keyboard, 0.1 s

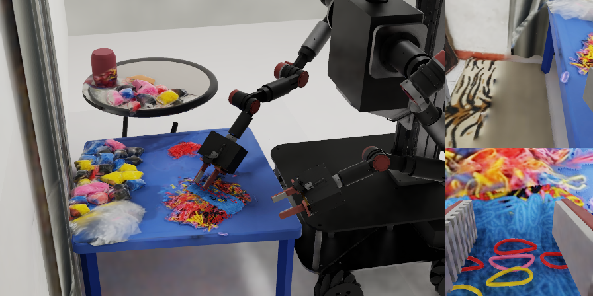R -64 1077 1653, -56 67 -49, -67 -1 75, 39. L 156 977 1380, -91 37 -17, -18 -1 98, 70. Camera 1118, 0 50 87, 100 0 0

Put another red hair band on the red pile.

R> f2 x4
